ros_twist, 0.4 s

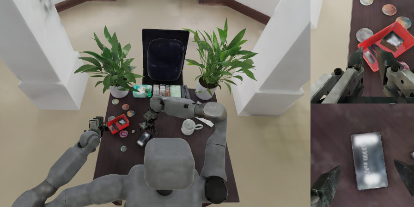R 395 110 66, -32 26 -91, 59 81 2, 79. L 427 373 169, 71 1 -70, 1 -100 0, 19. Camera -154 47 1286, 56 0 -83, 3 -100 2

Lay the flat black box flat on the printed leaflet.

right_twist: {linear: {x: -0.005, y: 0.016, z: -0.011}, angular: {x: 0.00, y: -0.01, z: 0.03}}
right_gripper: {position: 0.079}
left_twist: {linear: {x: 0.000, y: -0.001, z: 0.000}, angular: {x: 0.00, y: 0.00, z: 0.00}}
left_gripper: {position: 0.019}
